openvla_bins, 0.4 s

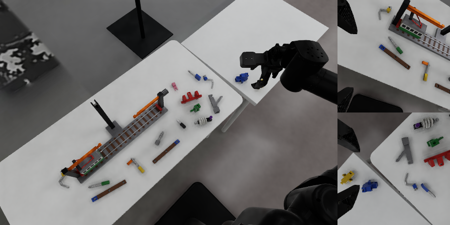R 370 -157 920, -8 15 99, 2 -99 15, 63. L -287 427 689, 0 -8 100, 88 48 4, 84. Camera 1053, 0 -39 -92

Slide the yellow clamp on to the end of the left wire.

149 125 157 130 145 90 190 132 112 131 152 132 100 255
